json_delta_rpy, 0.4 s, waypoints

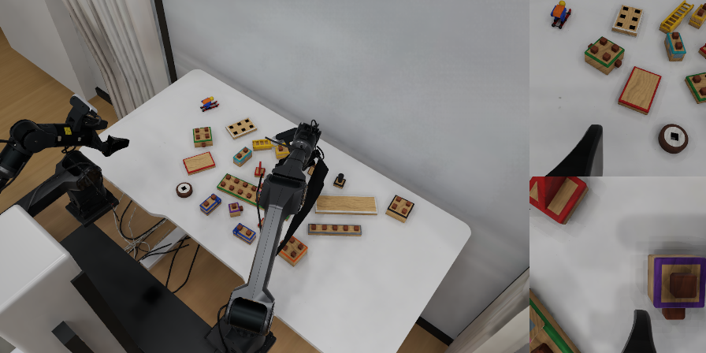R 486 -42 65, 9 23 -97, 92 -40 -1, 54. L 110 286 302, 83 -9 -56, -6 -100 8, 100. Camera -242 -561 1182, 46 40 -79, 66 -75 0

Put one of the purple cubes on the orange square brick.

{"right": {"position": {"x": 2.8, "y": 12.9, "z": -40.7}, "rotation": {"roll": 0.4, "pitch": -0.3, "yaw": 0.2}}}
